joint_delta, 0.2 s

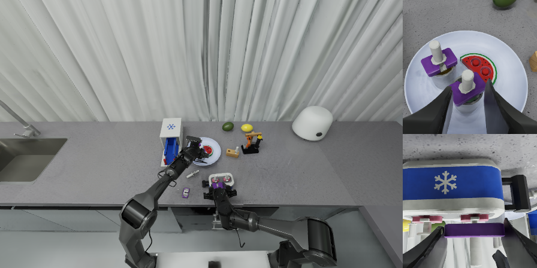R joints 67 87 -55 -63 52 -80, 272 -38 92, 80 7 -59, -8 100 1, 49. L joints -30 104 -90 16 31 -21, 464 50 132, 71 -24 -66, -34 -94 -3, 30. Camera -64 31 822, 69 0 -73, -2 -100 -2

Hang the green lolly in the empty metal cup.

R500500500500500500458 L514462529359554716520
